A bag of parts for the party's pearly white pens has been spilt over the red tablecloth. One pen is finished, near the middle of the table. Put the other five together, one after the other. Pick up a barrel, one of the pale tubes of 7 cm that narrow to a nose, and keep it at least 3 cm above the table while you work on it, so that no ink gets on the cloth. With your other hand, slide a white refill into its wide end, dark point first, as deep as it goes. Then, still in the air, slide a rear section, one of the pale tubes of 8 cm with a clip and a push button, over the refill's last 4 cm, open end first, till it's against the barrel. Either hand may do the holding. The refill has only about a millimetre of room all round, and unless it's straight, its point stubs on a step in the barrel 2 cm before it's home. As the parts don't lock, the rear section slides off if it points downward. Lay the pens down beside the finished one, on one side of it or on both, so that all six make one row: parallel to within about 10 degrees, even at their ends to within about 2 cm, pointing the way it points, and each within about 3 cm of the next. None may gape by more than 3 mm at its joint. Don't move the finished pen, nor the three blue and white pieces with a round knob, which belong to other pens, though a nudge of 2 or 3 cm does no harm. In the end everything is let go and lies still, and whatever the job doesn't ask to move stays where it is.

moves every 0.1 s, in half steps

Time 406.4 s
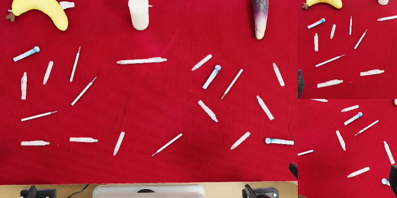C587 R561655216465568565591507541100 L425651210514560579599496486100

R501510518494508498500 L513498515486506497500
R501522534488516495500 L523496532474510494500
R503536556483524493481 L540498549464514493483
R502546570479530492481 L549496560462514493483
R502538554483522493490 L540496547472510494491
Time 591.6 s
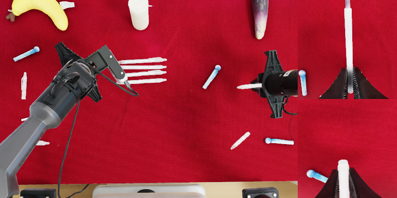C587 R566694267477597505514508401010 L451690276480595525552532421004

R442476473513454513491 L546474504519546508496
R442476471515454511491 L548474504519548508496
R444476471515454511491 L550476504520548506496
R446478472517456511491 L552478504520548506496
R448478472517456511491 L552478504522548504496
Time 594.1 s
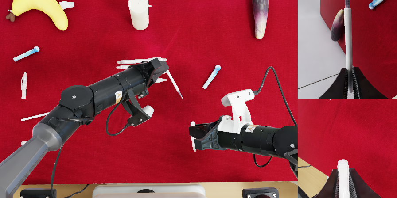C587 R522672238433574507573564522010 L507669275576550541456587477004

R491492509508492503491 L554496482504546478496
R495496510 L537498487501534484496
R497498508 L529500484499528486496
R497498510 L525502486499526488496
R497498510 L523504484497526488496
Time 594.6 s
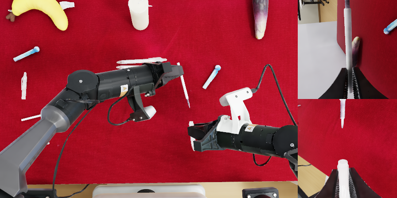C587 R521671239432573506572564526010 L515668272588541523460591490004

R497500508 L519504486497522488496
R498500504 L511506487497514492496
L507506487497510492496
L505508486496508494496
L505508484495508494496
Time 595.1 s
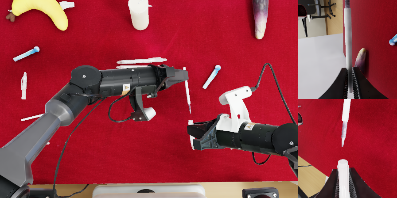C587 R521671239432573506572564526010 L518668270592538515463593495004

L503508486495506494496
L501508490492502495496
L500508494492500495496
L498510496492500497496
L498510496492500497496
L500508496492500497496
L498510496492500497496
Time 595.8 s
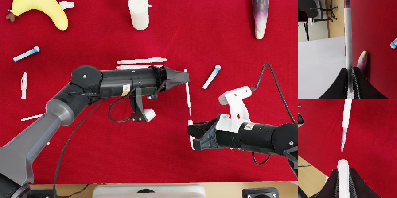C587 R521671239432573506572564526010 L518668268592537513464593496004

L498508496492500497496
L498506498494498498496
hold
hold
hold
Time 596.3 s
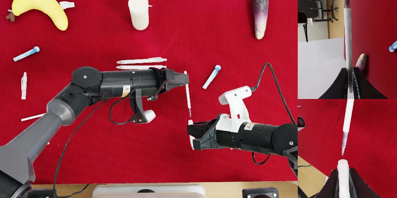C587 R521671239432573506572564526010 L518669268593536512465593493004

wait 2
L498502500
L498504500
L498504498
L500504496
L500504494
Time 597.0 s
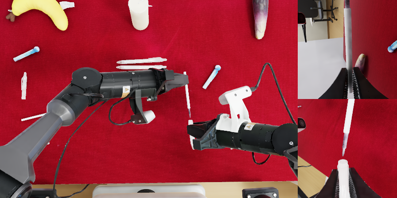C587 R521671239432573507572564526010 L518670267593536512465593493004

L501502492
L501502492
L503500492
L503498490
L505496488
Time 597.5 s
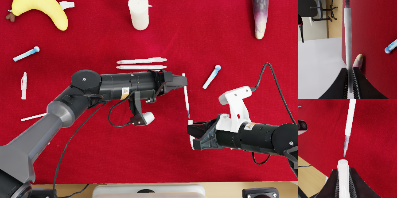C587 R521671239432573507572564526010 L518672266592536512465593491004

L505494486
L507492485
L507490487
L507486491
L506486495
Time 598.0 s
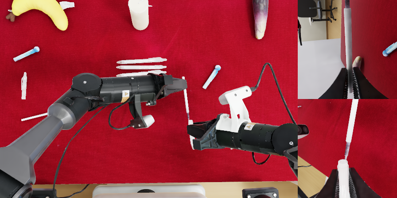C587 R521671239432573507572564526010 L518672265592536512465593491004

L506486496
L504488496
L504488496
L504490496
L504492496
L504492496
L502494496
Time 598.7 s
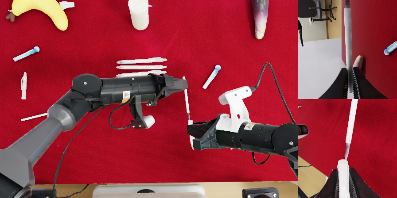C587 R521671239432573507572564526010 L518672265592537513464593493004

L502494496
L502494498
L502494498
L502496498
L502496498
L502496498
L502496498
L502496498
L502496498
L502496498
L502496498
L502496498
L502496498
L502496498
hold
L502494494
L505488490
L505486486
L505486486
L507486483
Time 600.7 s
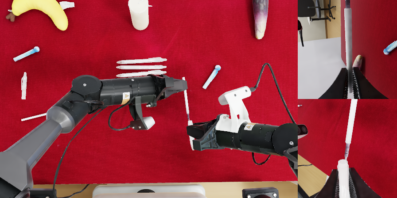C587 R521671239432573506572565526010 L518671264592538513463593493004

L508484479
L510484481
R502502504 L510484479
R504502504 L512484475
R504502506 L512486471496502496496
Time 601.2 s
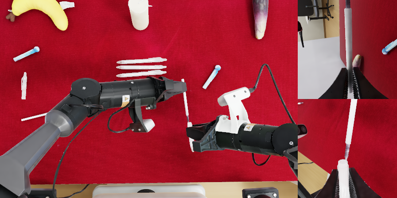C587 R520671238431573504571565526010 L517671263591539514461592493004

R504502506 L515486469496502494496
R503502508 L514486471496504494496
R503504508 L514486471498504494496
R503504510 L514486473498504494496
R503504510 L514486471498504494496
